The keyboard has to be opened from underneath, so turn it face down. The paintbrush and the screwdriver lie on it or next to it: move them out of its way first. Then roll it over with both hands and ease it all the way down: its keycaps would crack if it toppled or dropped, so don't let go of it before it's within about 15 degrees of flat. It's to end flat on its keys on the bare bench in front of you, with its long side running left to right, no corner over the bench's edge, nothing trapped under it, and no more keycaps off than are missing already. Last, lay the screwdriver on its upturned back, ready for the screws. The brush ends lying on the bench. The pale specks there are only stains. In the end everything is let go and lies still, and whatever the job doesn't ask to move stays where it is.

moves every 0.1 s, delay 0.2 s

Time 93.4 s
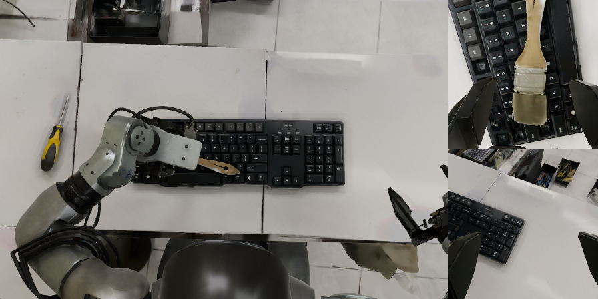C585 R575657256469558576593501537082e574654192 L479703268534593489473499404064e436654236

L498520499
L498513499
L499507499
L499503499
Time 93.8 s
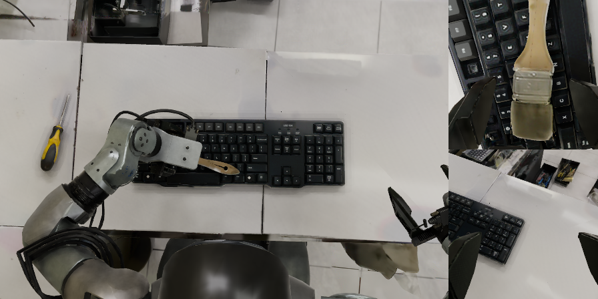C585 R575657256469558576593501537082e574654192 L479709268534594490473499404064e437656236

L499502499
L499502499
L499502499
L499502499
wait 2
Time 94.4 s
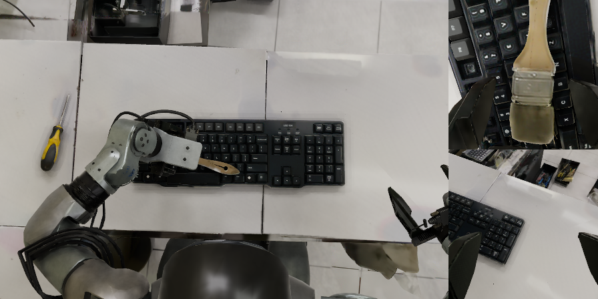C585 R575657256469558576593501537082e574654192 L479709268533594490473499404064e437656236

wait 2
L500500500500500500460
L500500500500500500460
L500500500500500500460
L500500500500500500464
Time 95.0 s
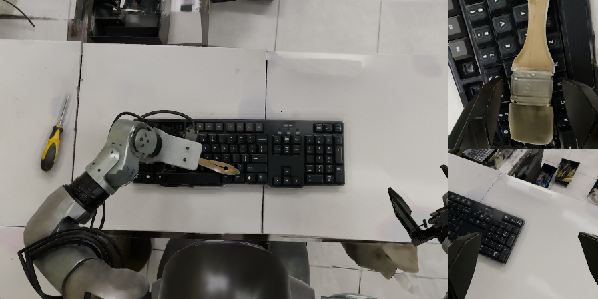C585 R575657256469558576593501537082e574654192 L479709268533594490473499404037e437657236

L500500500500500500465
L500500500500500500465
hold
hold
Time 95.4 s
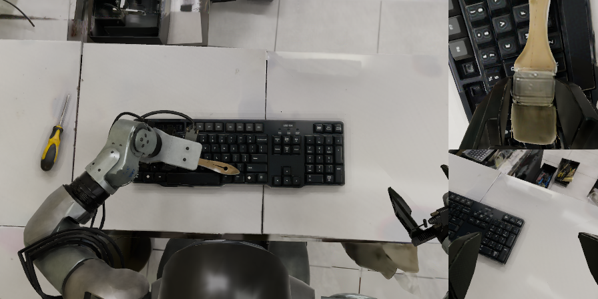C585 R575657256469558576593501537082e574654192 L479709268533594490473499404037e437656236

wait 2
L498485500
L497469499
L489468498500492499490
L483475497500483498490
L471488495500471499490
L466492498501464499490
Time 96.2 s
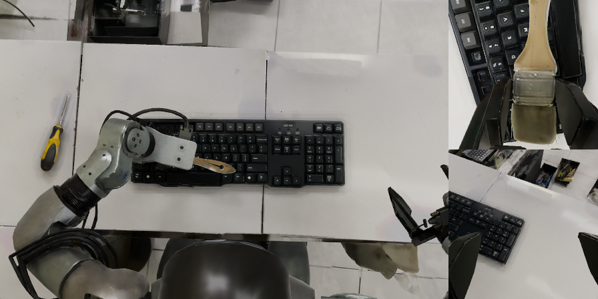C585 R575657256469558576593501537082e574654192 L475702267532594491478499402037e434653234

L460496498502460499490
L458495499502459499490
L455494501503459499490
L453494502504459500490
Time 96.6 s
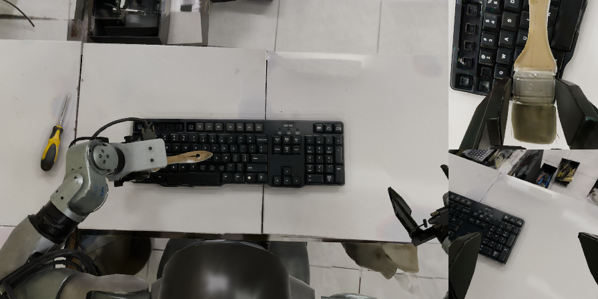C585 R575657256469558576593501537082e574654192 L463702263533594504520497402037e429651223

L453495501503459500490
L453496500503458500490
L451497499502458500490
L448499495501458500490
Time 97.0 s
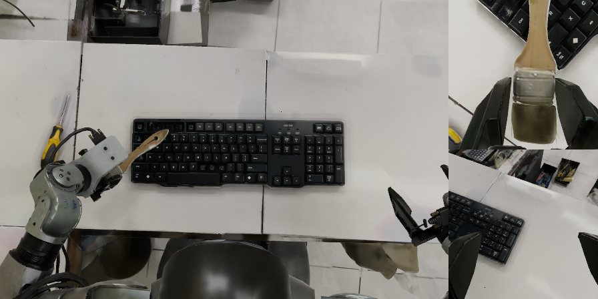C585 R575657256469558576593501537082e574654192 L447702261527594520565498424037e428651211

L457500495500462501490
L467502494499465500490
L477514495499478500490
L480526494499489501490
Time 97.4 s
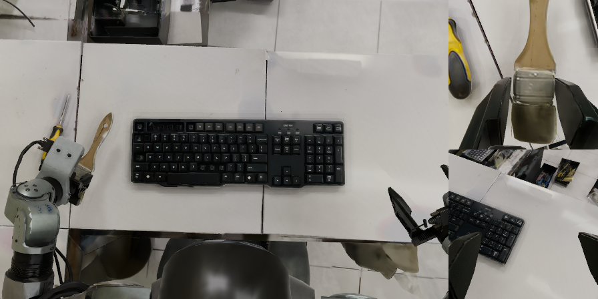C585 R575657256469558576593501537082e574654192 L431703260512594532594499467037e431656205

L487528496
L492523498
L497517498
L498513499
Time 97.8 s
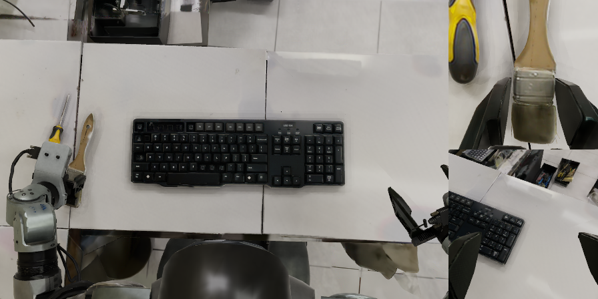C585 R575657256469558576593501537082e574654192 L427710259510594533597498477037e434660205

L498508498
L498504499
L499501498
L499501498
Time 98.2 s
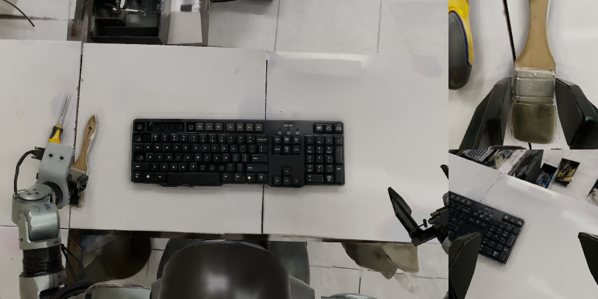C585 R575657256469558576593501537082e574654192 L426714259509594533597499476037e435661205

L499501498
L499501498
L499501498
hold
hold
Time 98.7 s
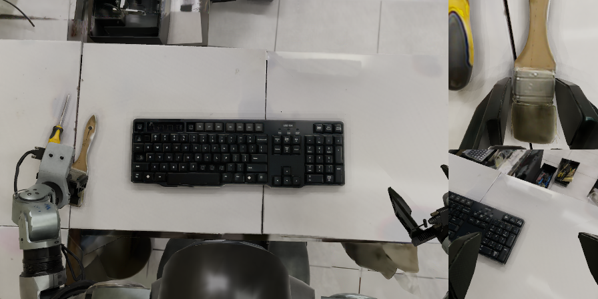C585 R575657256469558576593501537082e575654192 L426714259509594533597499476037e435661205

R499509504496500502468 L500500499499500500515
R498519509491500505468 L500500499499500500515
R496533515485500508481 L500500499500500500512
R496542519481500510500
R494550521477500511500e514493526 L500484502
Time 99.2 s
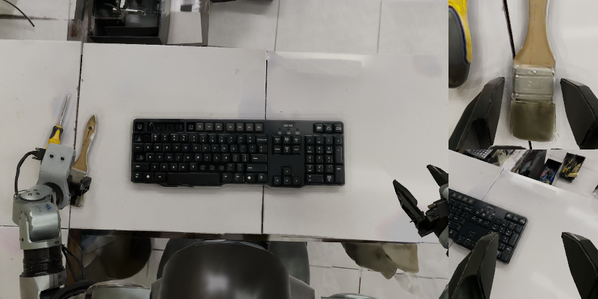C585 R574660258467561572593506537052e576654194 L426715258509594532597499476049e435661205

R494554521475500512500e513493532 L500469502
R490556520474499514500 L504457503
R491556521474499514500 L510454506500500497500
R493554519475499512500 L526472518496499484500
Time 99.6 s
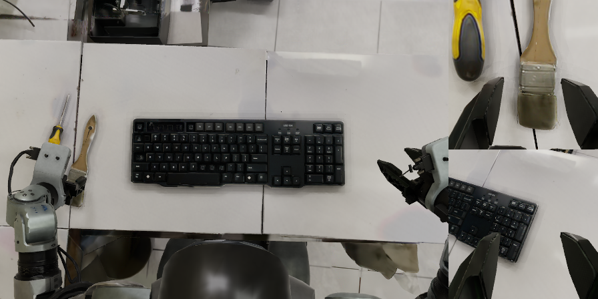C585 R572676266459573555591526533051e580652205 L425708258507594533597501476050e433659206

R495553518475499511500 L541491527491499471500
R497545512477499510500 L551508531487499464500
R499539507478500508500 L554516527484499463500
R496533503486500504500 L547516522487499470500
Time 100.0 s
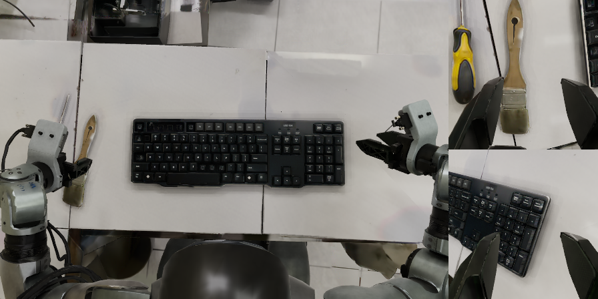C585 R568693275446577533584548525051e579652221 L434698268526592531595482475050e431656216

R494531502493500501500 L540517516489500475500
R491525501 L530521507493500485500
R492517504 L525523504496500493500
R491511505 L520520500
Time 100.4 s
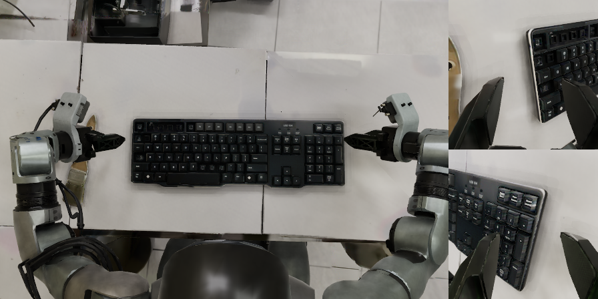C585 R565707276441578520581557515051e574652233 L451704277557580520582446481050e436658231

R490509505 L516514502
R494503505 L508506503
R498500505 L505501503
R500498504 L502499503
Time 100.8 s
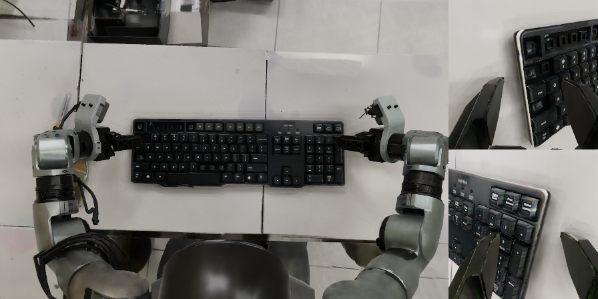C585 R562711276441579520581557515051e572655233 L456710277559579518581444482050e439661232

R500498503 L503498503
R499498504 L503498503
R499498504 L503498503
R499498503 L502498502
R499498502 L502499501
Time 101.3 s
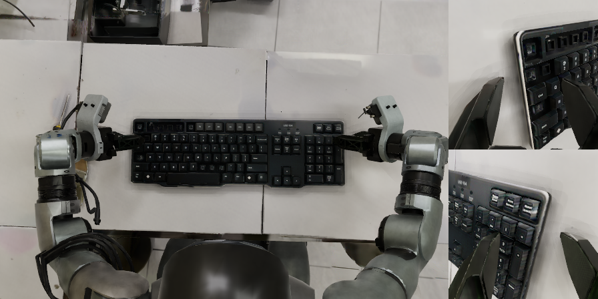C585 R562711276442579520581556516050e571655233 L457711277558579518581444482050e439662232

R499498502
hold
hold
hold
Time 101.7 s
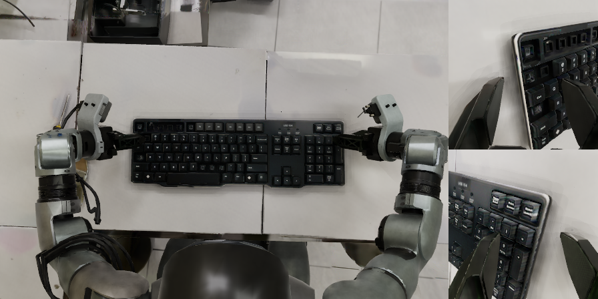C585 R562711277442579520581556516050e571655233 L457711277559579518581444482050e440662233

hold
R495501501 L504501503
R490503501 L508503506
R485502501 L512503504
R485501501 L512504500
R484500500 L514502498
